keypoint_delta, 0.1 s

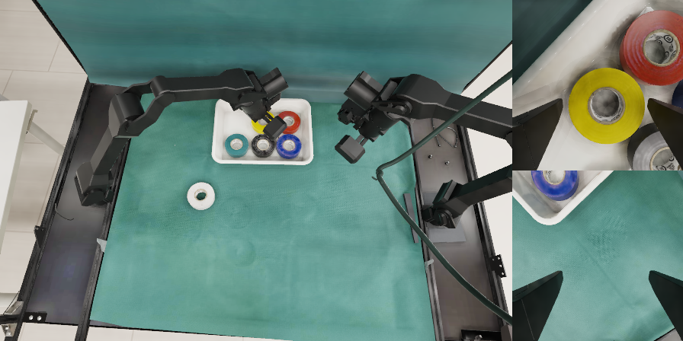R 266 739 389, -14 98 12, 67 0 74, 86. L 27 835 511, 24 94 23, 68 1 -74, 85. Camera 865, 1 93 38, 100 -1 0

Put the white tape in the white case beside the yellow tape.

R500500500497500497503500503 L486474480501501495495501502
